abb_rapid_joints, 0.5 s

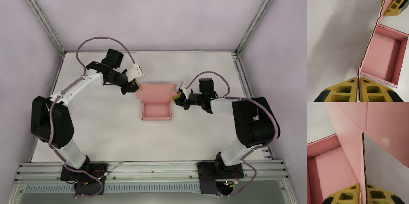R joints 11 97 40 14 -47 -30, 344 -115 81, 35 82 -46, 90 -43 -9, 1. L joints -22 100 81 -44 31 39, 356 66 166, 17 -62 -76, -94 -33 5, 0. Camera -112 -3 852, 49 -1 -87, -1 -100 0
T_ROB_R: MoveAbsJ [10.6,96.9,39.8,14.1,-47.2,-29.6], vmax, fine, tool0;
T_ROB_R: g_MoveTo 1.2;
T_ROB_L: MoveAbsJ [-22.2,99.9,81.5,-43.6,30.7,39.3], vmax, fine, tool0;
T_ROB_L: g_MoveTo 0.2;

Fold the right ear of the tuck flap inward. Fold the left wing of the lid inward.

T_ROB_R: MoveAbsJ [14.2,92.8,34.0,21.9,-37.3,-19.6], vmax, fine, tool0;
T_ROB_R: g_MoveTo 0.0;
T_ROB_L: MoveAbsJ [-24.7,95.6,76.0,-37.3,24.3,28.3], vmax, fine, tool0;
